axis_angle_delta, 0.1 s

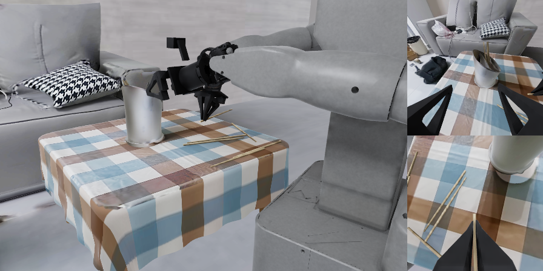R 497 29 54, -6 51 -86, 100 2 -6, 5. L 450 259 188, 93 3 -37, 2 -100 -3, 89. Camera -115 792 329, 59 -74 -33, -78 -63 0

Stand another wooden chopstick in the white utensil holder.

right position: 0.1 -0.1 0.2; rotation: -0.16 0.23 -0.96 0.5; gripper: 0.0
